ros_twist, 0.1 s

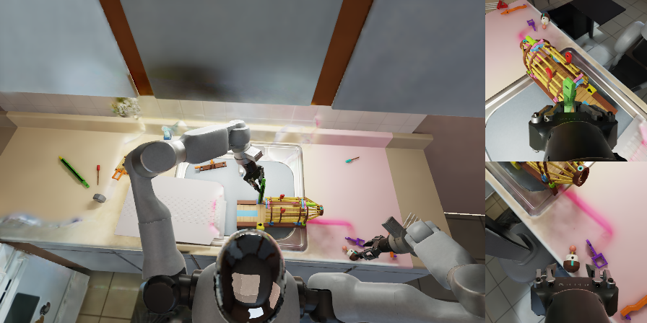R 220 -448 90, 9 30 -95, 72 -68 -15, 61. L 422 -45 154, -31 -39 -87, -77 64 -1, 19. Camera -95 11 1228, 52 3 -85, 6 -100 1

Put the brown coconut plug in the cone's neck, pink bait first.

right_twist: {linear: {x: -0.014, y: -0.026, z: -0.009}, angular: {x: 0.00, y: 0.04, z: -0.06}}
right_gripper: {position: 0.061}
left_twist: {linear: {x: 0.000, y: 0.000, z: 0.000}, angular: {x: 0.00, y: 0.00, z: 0.00}}
left_gripper: {position: 0.000}
